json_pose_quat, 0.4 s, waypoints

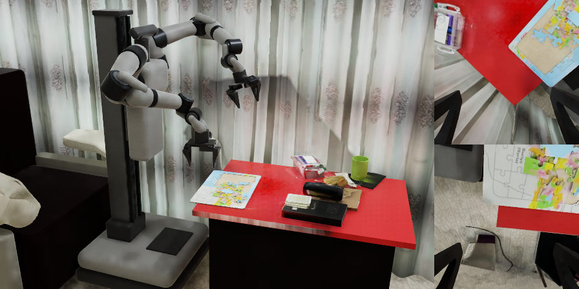R 308 -159 162, 2 -3 -100, 98 18 1, 89. L 398 137 341, 31 -2 -95, -67 -71 -21, 89. Camera 914 -1656 830, -32 88 -34, 94 34 0
{"right": {"position": [0.308, -0.159, 0.162], "rotation": [0.016, 0.640, 0.768, -0.006], "gripper": 0.089}, "left": {"position": [0.398, 0.137, 0.341], "rotation": [0.053, -0.914, 0.374, -0.150], "gripper": 0.089}}

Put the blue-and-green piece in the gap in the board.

{"right": {"position": [0.316, -0.080, 0.167], "rotation": [0.012, 0.381, 0.925, -0.002]}}
